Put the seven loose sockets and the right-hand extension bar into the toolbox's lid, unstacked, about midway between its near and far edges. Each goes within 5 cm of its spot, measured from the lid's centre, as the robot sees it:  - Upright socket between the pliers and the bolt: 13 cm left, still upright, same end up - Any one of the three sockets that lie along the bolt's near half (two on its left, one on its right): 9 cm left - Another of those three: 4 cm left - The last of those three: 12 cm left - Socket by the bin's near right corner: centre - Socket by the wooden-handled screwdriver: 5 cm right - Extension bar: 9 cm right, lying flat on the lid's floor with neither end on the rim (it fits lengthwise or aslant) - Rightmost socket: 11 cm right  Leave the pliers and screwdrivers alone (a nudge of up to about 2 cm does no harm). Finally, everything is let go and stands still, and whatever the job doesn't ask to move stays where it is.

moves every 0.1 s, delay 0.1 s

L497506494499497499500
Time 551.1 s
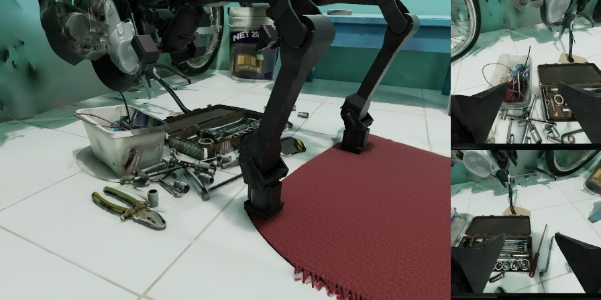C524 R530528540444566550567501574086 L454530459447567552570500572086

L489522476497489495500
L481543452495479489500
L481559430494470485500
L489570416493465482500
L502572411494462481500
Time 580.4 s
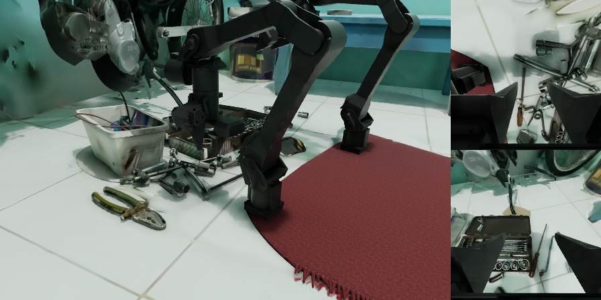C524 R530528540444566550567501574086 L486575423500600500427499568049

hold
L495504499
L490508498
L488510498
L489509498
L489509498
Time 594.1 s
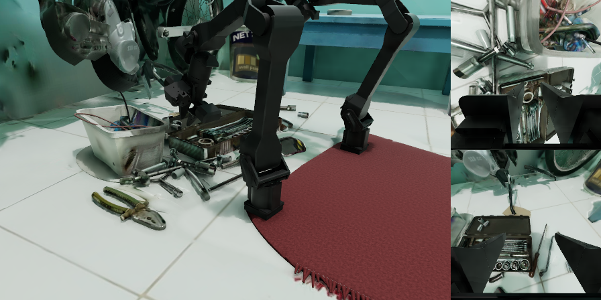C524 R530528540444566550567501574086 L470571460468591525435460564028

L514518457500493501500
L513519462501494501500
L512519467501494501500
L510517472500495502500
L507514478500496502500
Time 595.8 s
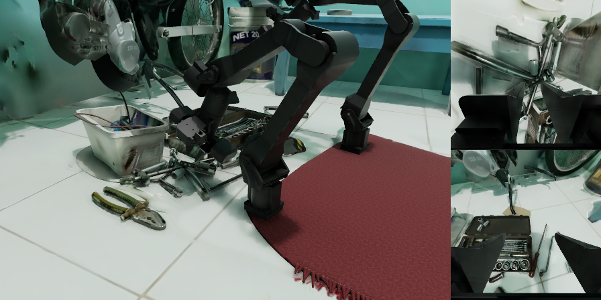C524 R530528540444566550567501574086 L475584436462590521428457554028

L490505496
L491506498500500501500
L489508497
L490507498
L492508499
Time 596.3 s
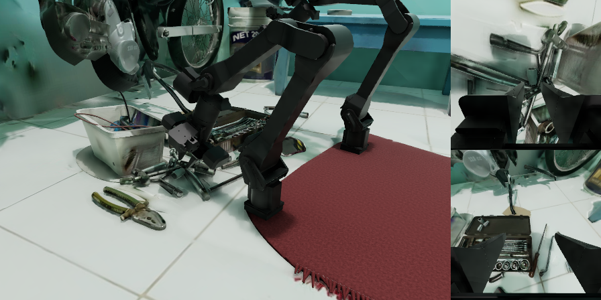C524 R530528540444566550567501574086 L469588434461590521428457554028

L492510501
L493509501
L494510502
L494512503
L496509502
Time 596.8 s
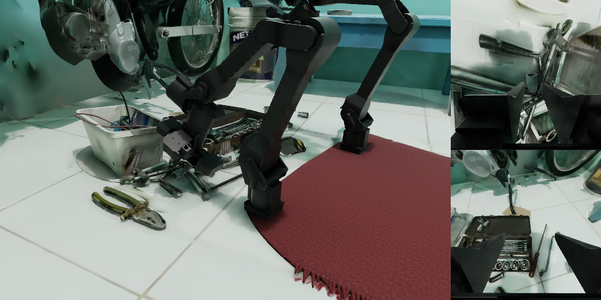C524 R530528540444566550567501574086 L466593435462590521428457554028

L497506502
L497506502
L498506501
L498504501
L499502500500499500472
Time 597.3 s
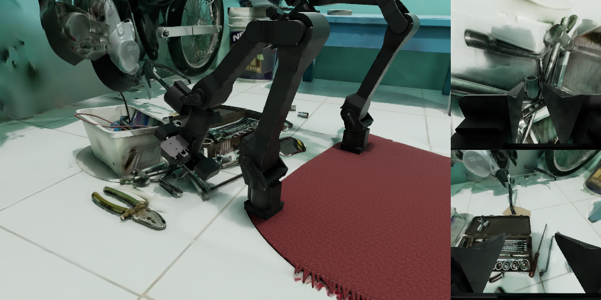C524 R530528540444566550567501574086 L465595436461590522428456554028

L500502499500499500472
L501502498499499500483
L501502498499500499485
L501502499499500499485
L501502499499500499485
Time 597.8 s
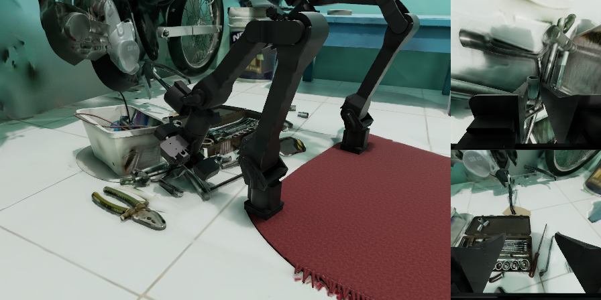C524 R530528540444566550567501574086 L465595436461589522428455553016

L503496498
L506491496
L507487496
L503488499
L504489500500503502490
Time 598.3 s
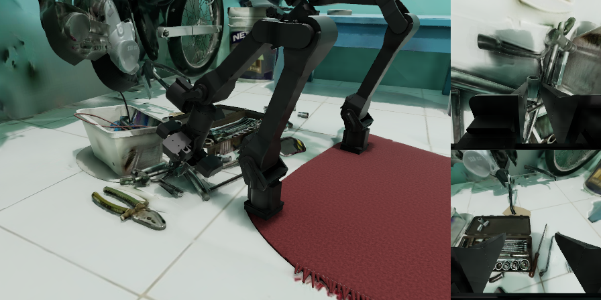C524 R530528540444566550567501574086 L467592434462590520428457554016

L506488500498507503490
L505490500498506502490
L506491501497506502490
L509490503497507502490
L507492503498506502490
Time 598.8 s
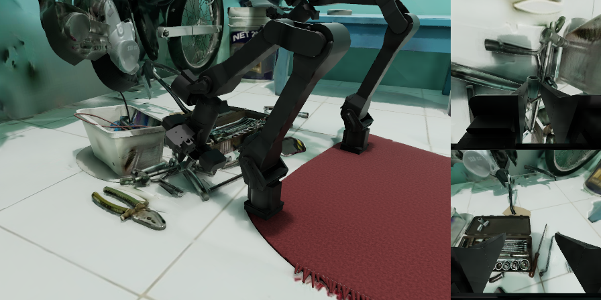C524 R530528540444566550567501574086 L471588435462590521435458564016

L505495502499504501490
L504495502499503501490
L504495503499504502490
L504496503499504502490
L503496502499503501490
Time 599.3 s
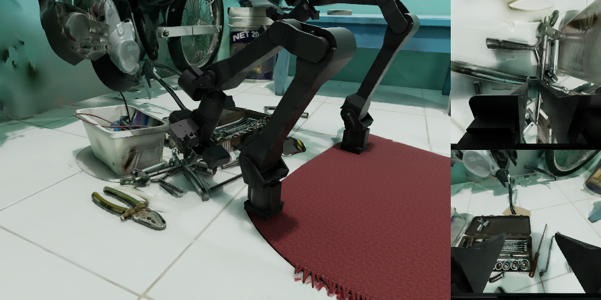C524 R530528540444566550567501574086 L473586435462590521441458569016

L504497502499502501490
L502497501
L502497502500502501490
L503498501499502500490
L503497502499503501490
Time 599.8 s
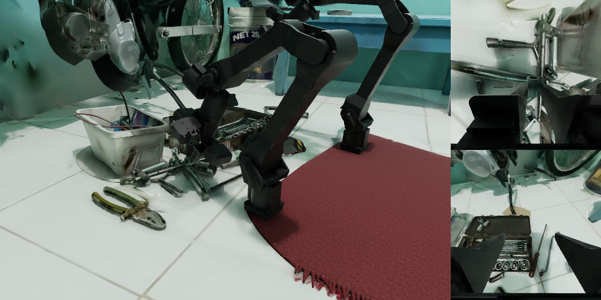C524 R530528540444566550567501574086 L475585436462590521443459572016

L503497503500503501490
L503496503500503501490
L503497502499502501490
L503497503499502501490
L502497502499502501490
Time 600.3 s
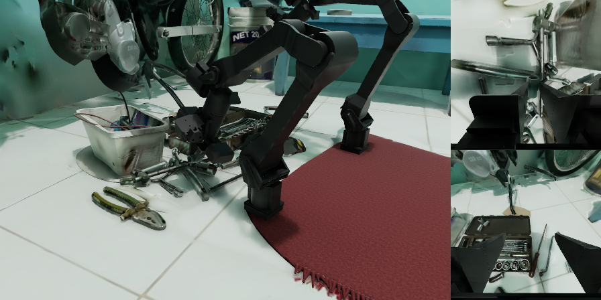C524 R530528540444566550567501574086 L477584437462590521447460575016

L501497501
L500498501
L499498501
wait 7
L499499502500501500490
L498495507500503501490
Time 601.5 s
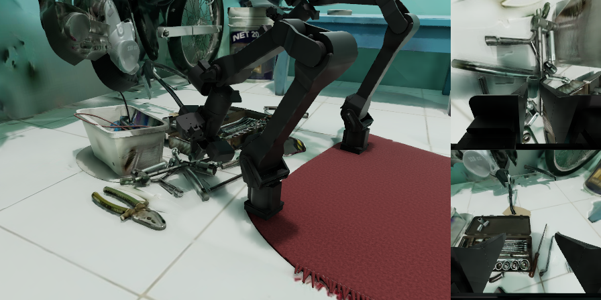C524 R530528540444566550567501574086 L477583437462590521448460576016

L495490514499506501490
L492487521498509502490
L490482528498512502490
L489481534498515503490
L487479540497517503490
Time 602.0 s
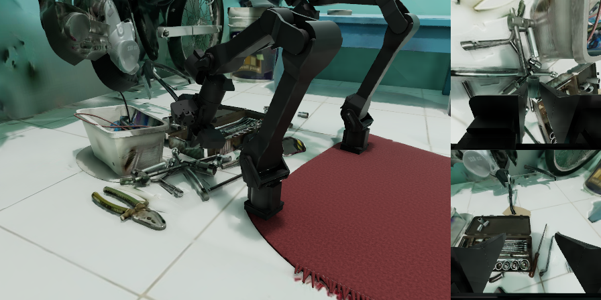C524 R530528540444566550567501574086 L472576449463589525463461584016

L486480545496519504490
L485480550497520504490
L486483554497521505490
L487486558497522505490
L488489560497523506490
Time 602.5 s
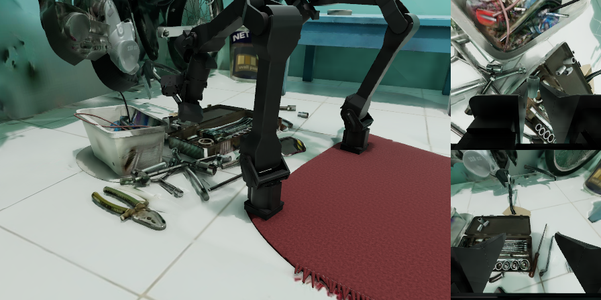C524 R530528540444566550567501574086 L465568475467589533498465594016

L489493560497523506490
L492497560497522506490
L495501559497522507490
L497505557497522507490
L499508553498521506490
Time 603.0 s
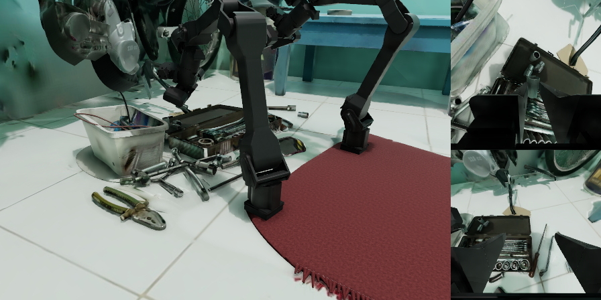C524 R530528540444566550567501574086 L460567504473588540538471588016

L501511548498519506490
L502512543498517506490
L503512538499515505490
L504512531499513504490
L504510524499511504490
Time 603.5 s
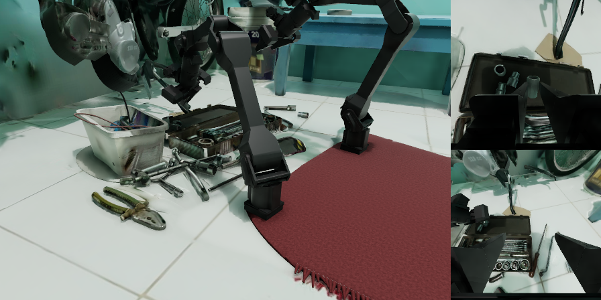C524 R530528540444566550567501574086 L461573525479587545564477574016

L503507517500508503490
L502505510500505501490
L500502504
L500501501
L500501500
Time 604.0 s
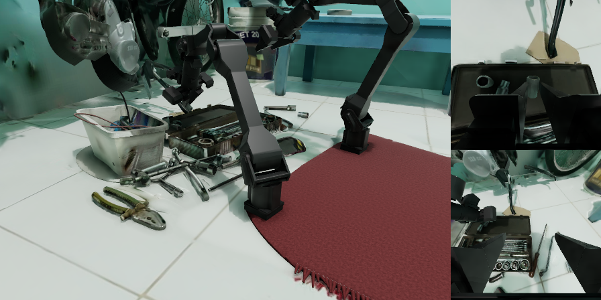C524 R530528540444566550567501574086 L462575530480586546570479569016

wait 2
L500507500496505502490
L500514500493510504490
L500511500494509503490
L500510500494509503490
L500512500492510503490
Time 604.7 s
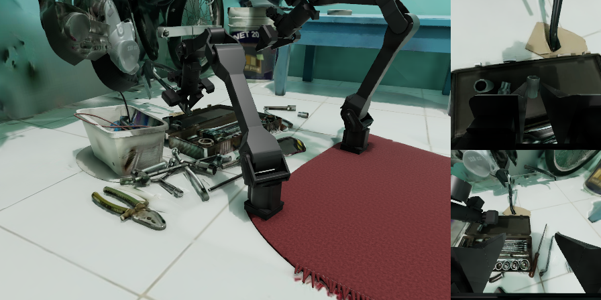C524 R530528540444566550567501574086 L462580530483589541578487561016

L501511501494509503490
L500509500497504501490
L500509500
L500510501
L500509501
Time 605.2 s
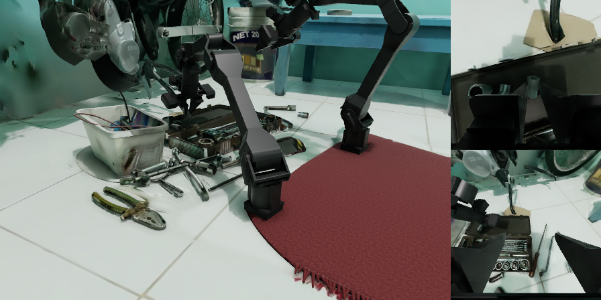C524 R530528540444566550567501574086 L462585530484591537583492555016

L500506500
L501504500
L500502500500500500514
L500501500500500500512
L500500500500500500511
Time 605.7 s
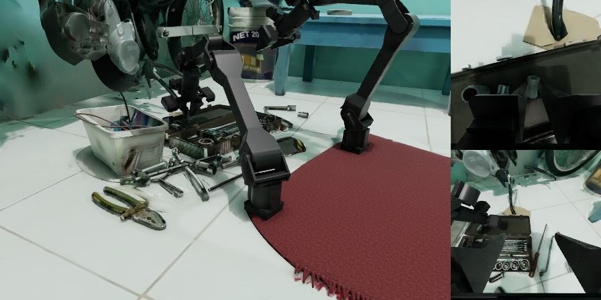C524 R530528540444566550567501574086 L462587530484591538583492555030

hold
hold
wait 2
L500494500
L500488499
L500485499
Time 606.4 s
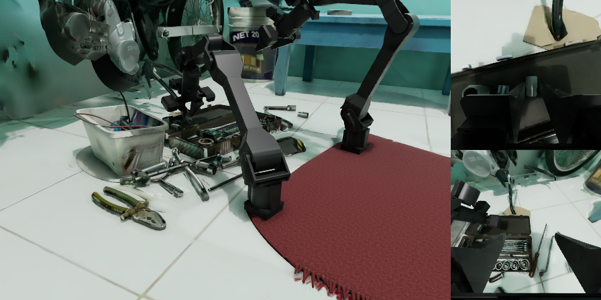C524 R530528540444566550567501574086 L462585530484591537583492555026

L500488500
L502489499502500501500
L503488499504501502500
L505488498505501502500
L507487498505501502500
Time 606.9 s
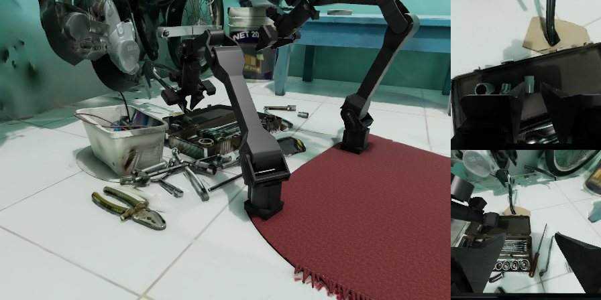C524 R530528540444566550567501574086 L463579529483589542584491554026

L504493498
L501497499
hold
hold
hold
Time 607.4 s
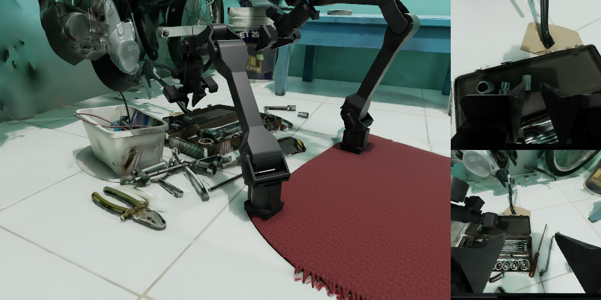C524 R530528540444566550567501574086 L464577529482588544584491553026

hold
L503499499
L508498494499498498500
L517497487498496496500
L526496478497494494500
L533497471495493492500
L537496463494491491500
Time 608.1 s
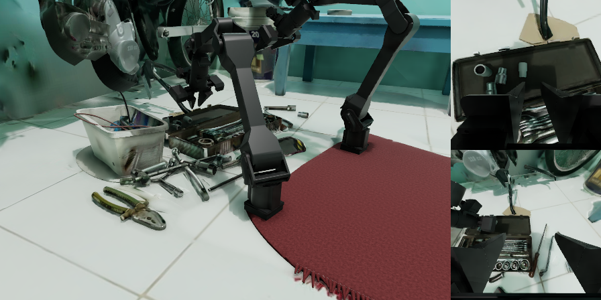C524 R530528540444566550567501574086 L474575521485591539579487560026

L541497456494489490500
L543500449493488490500
L543502443492487491500
L542504439492487492500
L539507435491487492500
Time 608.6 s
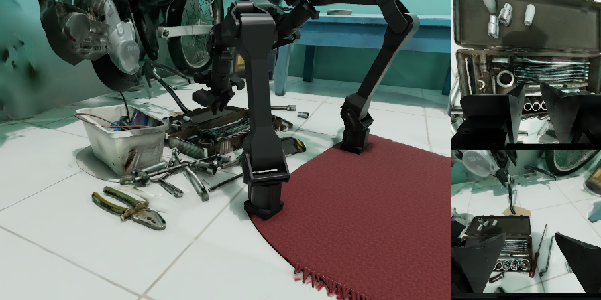C524 R530528540444566550567501574086 L495574495492597525562485577026

L534510434491486493500
L530512435491486495500
L525513438492488496500
L521514442492489497500
L516513449493490498500
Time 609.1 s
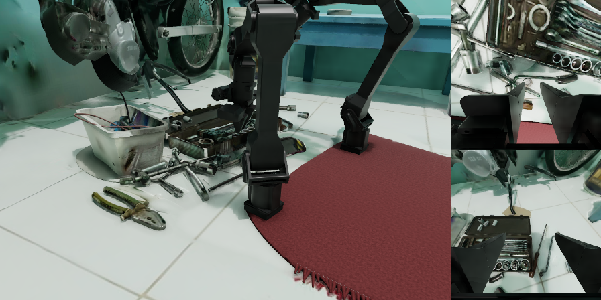C524 R530528540444566550567501574086 L509579463496599510543493590026

L512512459495492499500
L508509470496494499500
L504506482498496499500
L502502493
hold
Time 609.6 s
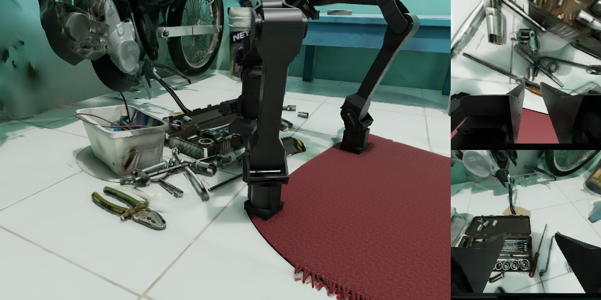C524 R530528540444566550567501574086 L513583450496600503534498594026

hold
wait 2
L503505500500503501500
L505511500500505501500
L504509499500503501500
L503509499500503501500
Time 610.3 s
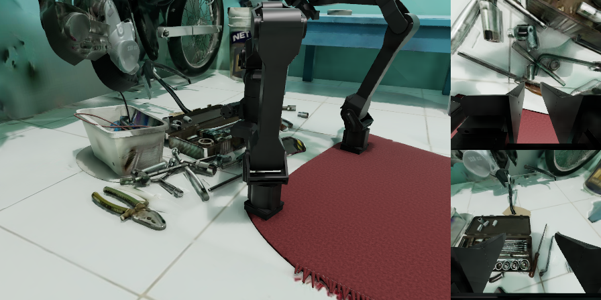C524 R530528540444566550567501574086 L515585450496600504538498593026

L503512500500505502500
L502510500500504501500
L501511499500504501500
L501513499501504501500
L501511500500504501500
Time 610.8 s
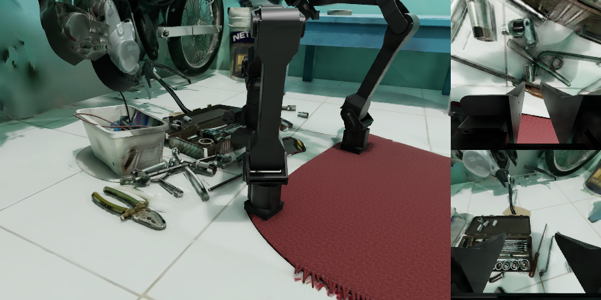C524 R530528540444566550567501574086 L516591450495600506544497590026

L500510500
L500512500
L500510500
L499508500
L499508500
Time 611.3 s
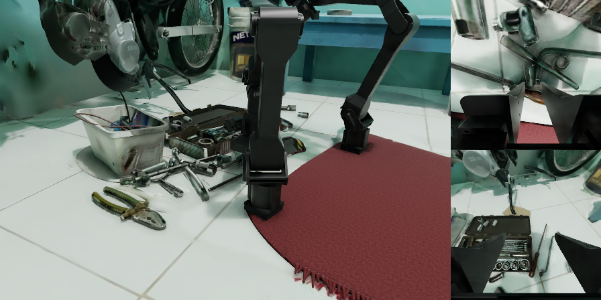C524 R530528540444566550567501574086 L516595450494600506546498589026

L499507499
L500505499
L500502499500500500474
L499501499500500500474
L499500500500500500484
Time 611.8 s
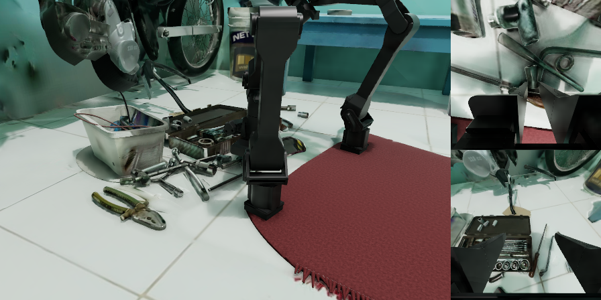C524 R530528540444566550567501574086 L516597450494600506545498589015

L500500500500500501485
L500500500500500500485
hold
L500494499
L500488499
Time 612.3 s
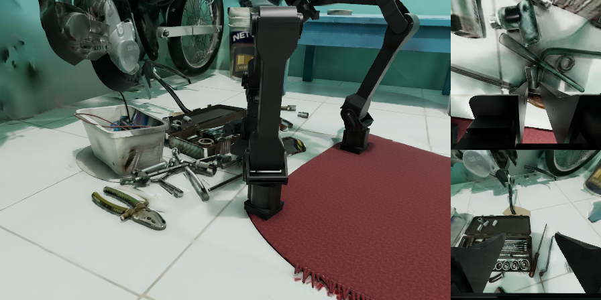C524 R530528540444566550567501574086 L516596450494600506545497589015

L500485500
L500489500
L500489500
L500487499
L500485499
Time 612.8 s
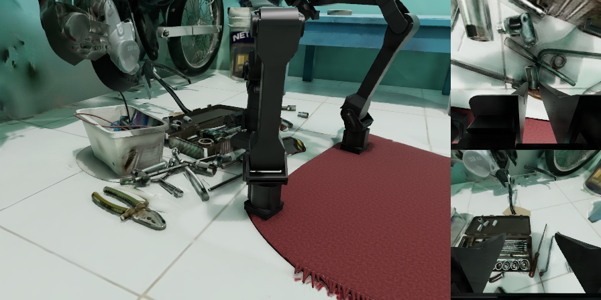C524 R530528540444566550567501574086 L516590450494600505545498589015

L500485499
L500485499
L500486499
L499492499
L499497500
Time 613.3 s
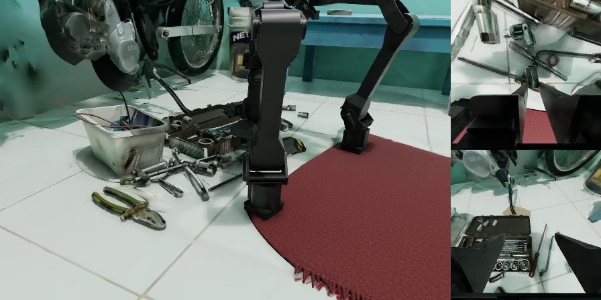C524 R530528540444566550567501574086 L516583450494600505546498589015

hold
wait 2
L500498504
L499496512501502500490
L497492524503504501490
L495489537505506501490
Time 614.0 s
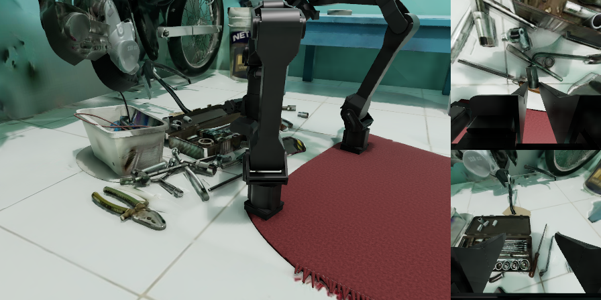C524 R530528540444566550567501574086 L515582454494600507548496588015

L493486548506508501490
L490485557507510501490
L487485563508511502490
L483487568509511503490
L480490571509512504490
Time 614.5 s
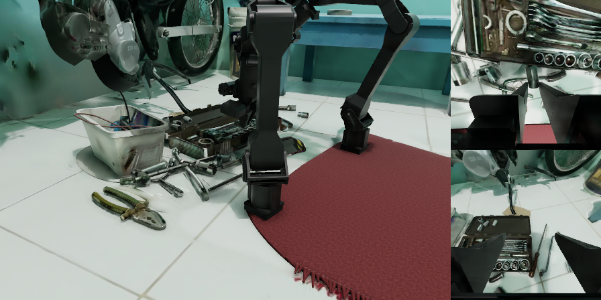C524 R530528540444566550567501574086 L510576483494598520562488577015

L477493572509513505490
L474494570510513506490
L472497567510512507490
L470500561509511507490
L470503555508510507490
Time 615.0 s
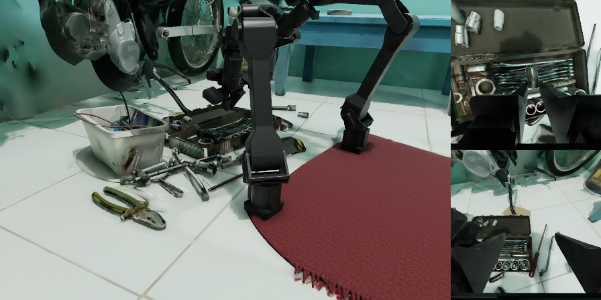C524 R530528540444566550567501574086 L496575518491592537578484560015

L472504547507509507490
L475505539506508507490
L479505531504506506490
L484504523503504504490
L490503513502503502490
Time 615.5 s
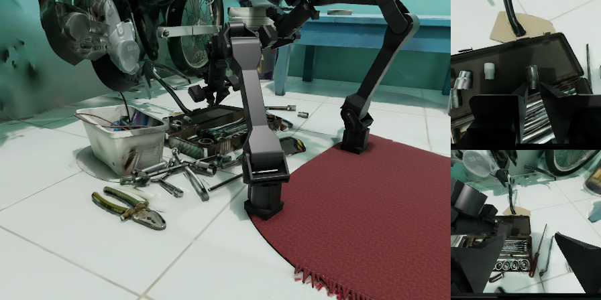C524 R530528540444566550567501574086 L484578536487588546587487548015

L496501504
hold
hold
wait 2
L500507500500499500490
L500511501499498499490
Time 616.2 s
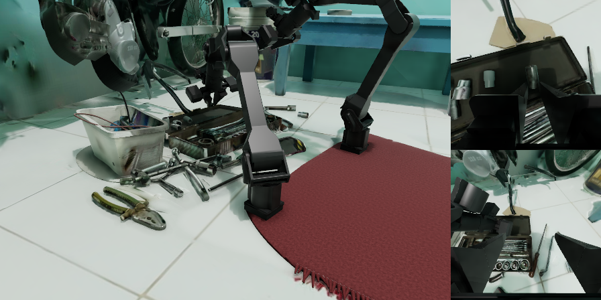C524 R530528540444566550567501574086 L483579537488587547588487547015

L499511501
L500511500
L499512500500498499490
L500512500
L500510500
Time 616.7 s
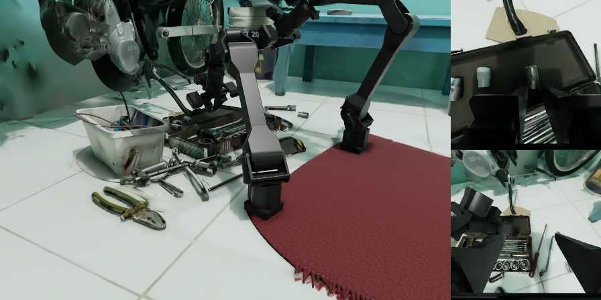C524 R530528540444566550567501574086 L484585537488588546586486549015

L500511500
L500511501
L500509501
L500506500
L500505500
